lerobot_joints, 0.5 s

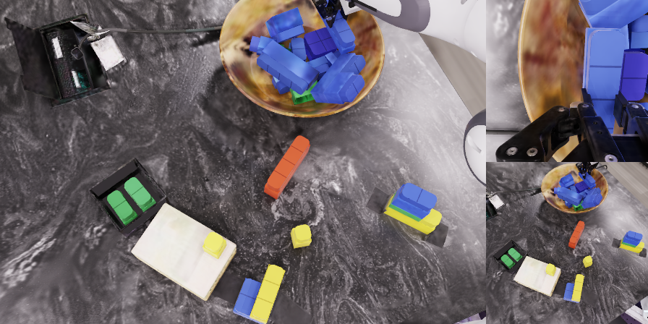R joints -19 31 7 -85 -5 116 -2, 684 -159 93, 0 -1 -100, 17 99 -1, 25. Camera 204 358 930, 33 -19 -92, -51 -86 0
{"j1.pos": -18.6, "j2.pos": 30.8, "j3.pos": 7.0, "j4.pos": -84.8, "j5.pos": -4.6, "j6.pos": 115.5, "j7.pos": -2.5, "grip.pos": 29}

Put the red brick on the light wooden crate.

{"j1.pos": -18.6, "j2.pos": 29.0, "j3.pos": 7.3, "j4.pos": -83.8, "j5.pos": -3.7, "j6.pos": 112.8, "j7.pos": -1.8, "grip.pos": 40}
